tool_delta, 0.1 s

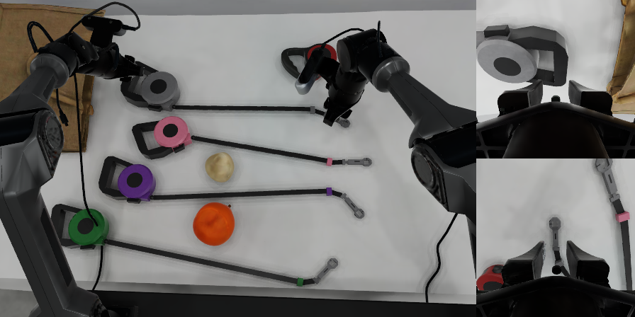R 153 814 445, -3 100 4, -54 2 -84, 30. L -312 788 556, 14 87 47, -96 0 29, 37. Camera 864, -7 92 38, 100 7 0

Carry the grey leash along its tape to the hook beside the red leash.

R500500503500502498501 L498504503499499499499
